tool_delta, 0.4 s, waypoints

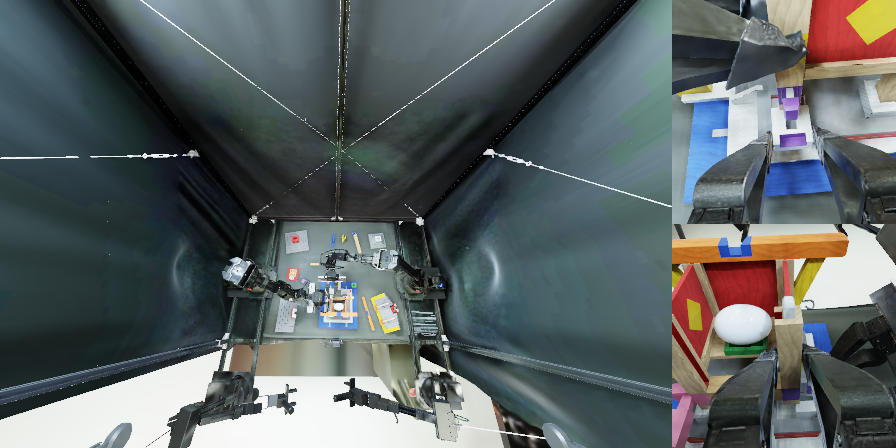R -10 1101 87, -2 26 -97, -100 0 2, 15. L -45 1175 83, 80 60 -4, -5 0 -100, 29. Camera 1234, 1 90 43, 100 -1 0

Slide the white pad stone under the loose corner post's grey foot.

R500500500500500500485 L507501508500500501487
